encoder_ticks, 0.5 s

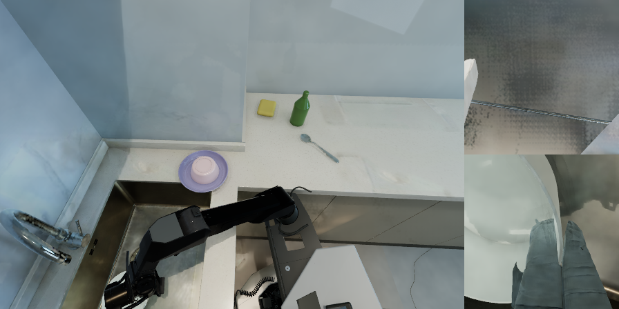R joints 23 136 -103 23 -14 109, 471 -158 82, 26 -1 -96, -96 1 -26, 4. L joints 3 1 -1 -1 -3 0, 145 330 346, 94 0 -35, -1 -100 -3, 101. Camera 192 -59 964, -8 -59 -80, -99 13 0
2308,3598,872,2306,1886,3289,4,2086,2055,2031,2039,2012,2052,101

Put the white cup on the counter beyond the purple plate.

2272,3444,925,2410,1894,3321,0,2086,2055,2031,2039,2012,2052,101
